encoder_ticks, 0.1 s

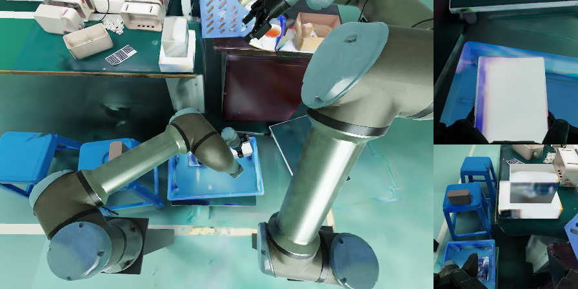R joints 84 -53 68 -98 -51 80, 735 -74 973, -3 64 -77, 100 4 0, 88. L joints 42 14 59 -181 -99 -155, 545 -151 260, 10 -33 -94, -96 -27 0, 74. Camera 53 14 1522, 38 -1 -92, 4 -100 2
3005,1447,2817,932,1468,2962,88,2528,2202,2719,-12,926,289,74

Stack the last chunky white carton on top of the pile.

3005,1447,2817,932,1468,2962,88,2528,2184,2728,-4,929,284,58
